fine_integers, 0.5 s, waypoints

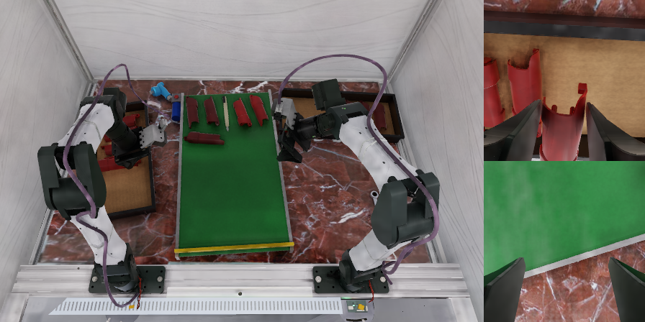R 331 -120 173, 18 73 -66, 97 -24 -1, 73. L 338 333 80, 3 -21 -98, -97 -22 1, 37. Camera -182 6 952, 51 -1 -86, 0 -100 1
33129,-11952,17344,-19461,-15190,-8786,7342,33802,33312,8025,23401,-18601,2375,3661

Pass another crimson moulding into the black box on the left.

33129,-11952,17344,-19440,-15141,-8821,7416,33322,33134,6588,23335,-18549,2259,1576
